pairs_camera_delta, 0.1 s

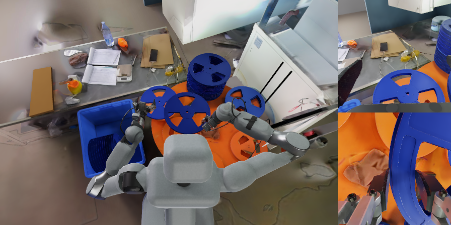R 241 84 1340, -21 25 95, -71 -70 3, 35. L -145 -96 1283, 16 -72 67, 99 14 -8, 100. Camera 1463, -1 -46 -89

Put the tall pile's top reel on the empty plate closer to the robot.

R: position x=-10 y=+63 z=+41 rotation rx=-1.1 ry=-2.5 rz=-4.9 grip=-35
